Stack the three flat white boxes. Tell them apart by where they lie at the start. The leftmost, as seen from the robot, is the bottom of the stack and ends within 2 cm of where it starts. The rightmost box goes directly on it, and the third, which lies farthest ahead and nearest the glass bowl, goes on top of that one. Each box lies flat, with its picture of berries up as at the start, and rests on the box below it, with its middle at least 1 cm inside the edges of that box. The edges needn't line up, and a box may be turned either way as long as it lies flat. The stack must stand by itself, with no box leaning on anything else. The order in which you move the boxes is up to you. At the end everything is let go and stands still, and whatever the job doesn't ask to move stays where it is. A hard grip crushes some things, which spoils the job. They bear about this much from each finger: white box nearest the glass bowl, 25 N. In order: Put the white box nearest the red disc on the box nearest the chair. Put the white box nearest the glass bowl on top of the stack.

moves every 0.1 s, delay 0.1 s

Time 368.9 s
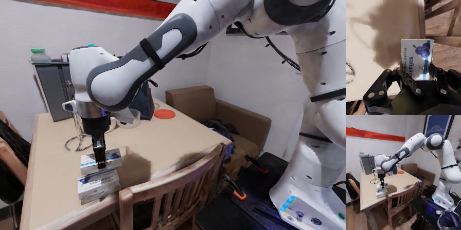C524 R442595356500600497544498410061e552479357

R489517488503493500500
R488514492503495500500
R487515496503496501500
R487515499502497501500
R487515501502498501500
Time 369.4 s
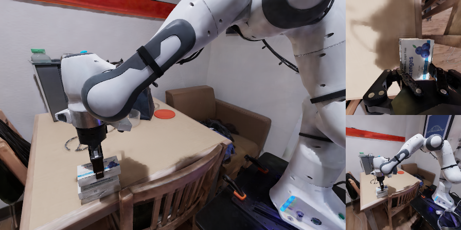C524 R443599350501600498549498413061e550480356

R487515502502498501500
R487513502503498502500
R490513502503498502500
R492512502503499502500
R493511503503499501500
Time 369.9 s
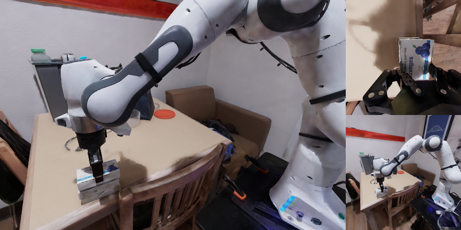C524 R442602350501600498549497413061e548482356

R494509504503499501500
R494508504503499501500
R493506504503499501500
R493506504503499502500
R493506504503499502500
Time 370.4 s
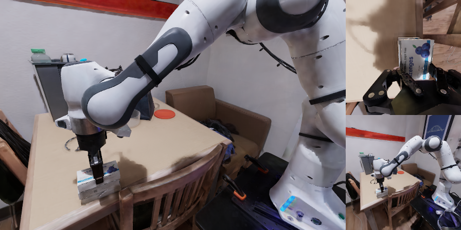C524 R442603349501600498549497413061e548482356

R494506503
R496505503502500500526
R497503502501501500526
R497500501500501500523
R497499501500501500514
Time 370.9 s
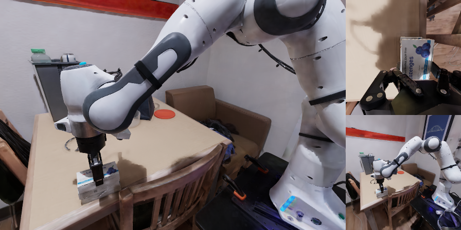C524 R441605350500600500550500414078e547483356

R498499501500501500505
hold
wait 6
R503492499
R505485499
R504468499
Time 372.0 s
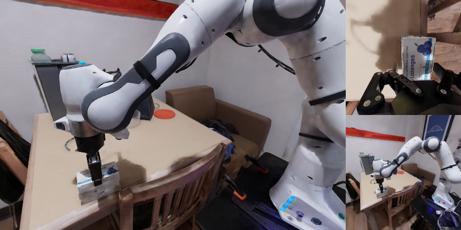C524 R440604351500600500550500413087e547483356

R503453499
R504444499
R506441497
R508453495
R510466495497499498500
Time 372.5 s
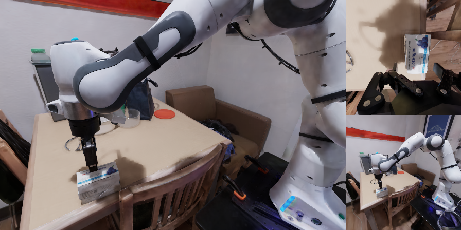C524 R438590352499600502549503413087e550480355

R510481495497499498500
R509491495497499498500
R509495495497499498500
R508496495497499499500
R508496494497499499500
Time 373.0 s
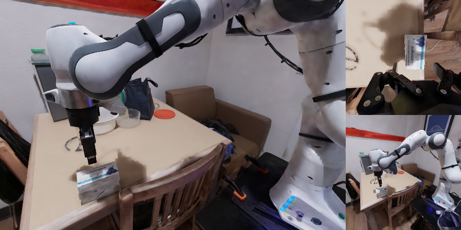C524 R438584352499600503549503413087e552477354

R508496494497499499500
R508496496497499499500
R507496498
R506497500
R505499501
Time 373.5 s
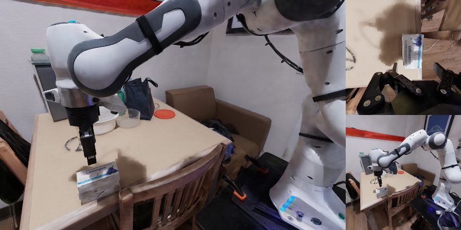C524 R439583350500600500549500413087e553477354

R504500501
R502501500
hold
hold
R498501500
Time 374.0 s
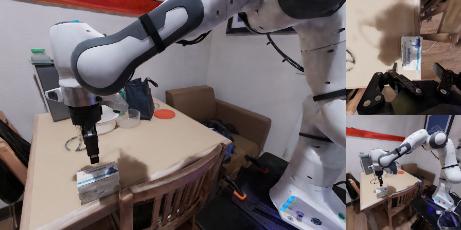C524 R441583350501600500550500413087e554476354

R498500500
R498500500
R498500500
R498500500
R498500500
R498500500
R498500500
R498500500
R498500500
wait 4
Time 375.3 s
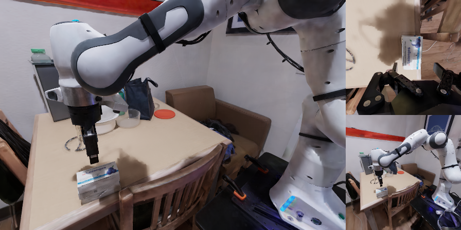C524 R441583350500600500550500413087e554476354

hold
hold
hold
hold
hold
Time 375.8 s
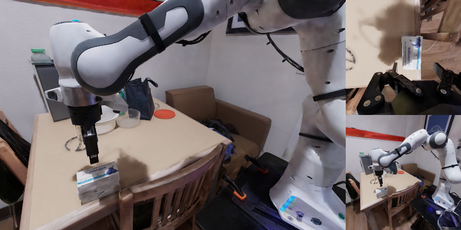C524 R441583350500600500550500413087e554476354

done
